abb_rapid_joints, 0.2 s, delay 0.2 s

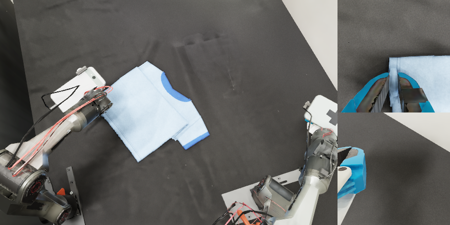R joints -59 52 -27 1 24 136, 234 -509 88, 51 -49 -70, -67 -74 4, 0. L joints 39 96 -59 29 55 53, 342 230 22, 30 28 -91, 57 -82 -6, 11. Camera -23 -18 952, 33 -1 -94, -6 -100 -1
T_ROB_R: MoveAbsJ [-59.0,51.5,-26.9,0.7,24.2,136.4], vmax, fine, tool0;
T_ROB_R: g_MoveTo 0.0;
T_ROB_L: MoveAbsJ [39.4,96.4,-58.7,28.8,54.6,52.7], vmax, fine, tool0;
T_ROB_L: g_MoveTo 10.6;

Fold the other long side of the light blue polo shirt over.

T_ROB_L: MoveAbsJ [36.2,85.2,-59.3,24.0,56.7,57.9], vmax, fine, tool0;
T_ROB_L: g_MoveTo 3.8;
